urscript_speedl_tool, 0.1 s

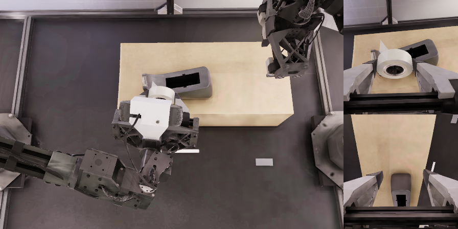R 180 534 274, -3 100 1, 7 1 -100, 60. L -25 567 204, 10 47 88, 99 -1 -11, 51. Camera 815, -1 96 28, 100 1 0

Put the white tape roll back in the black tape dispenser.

speedl(in_tool([-0.005, -0.004, 0.004, 0.00, 0.00, 0.00]), a=5) # right
rq_move(0) # right
speedl(in_tool([-0.004, 0.054, 0.076, 0.17, 0.21, -0.40]), a=5) # left
rq_move(87) # left
